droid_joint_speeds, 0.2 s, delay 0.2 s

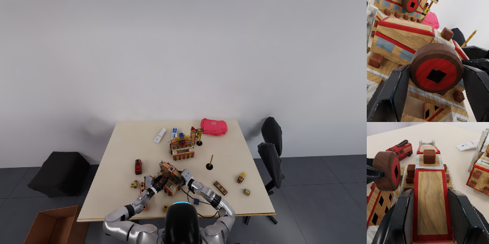R joints -49 -41 34 -19 59 34 -2, 331 33 134, 58 78 -24, 80 -60 0, 31. L joints -43 78 -70 -20 -100 -31 -9, 313 111 125, 79 -61 -4, -51 -70 50, 51. Camera -61 -8 1004, 70 1 -72, 2 -100 1

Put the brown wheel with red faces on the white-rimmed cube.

[0.00, 0.00, 0.00, 0.00, 0.00, 0.00, 0.00, 1.00, 0.01, -0.01, 0.00, 0.00, 0.02, -0.01, 0.01, 0.87]
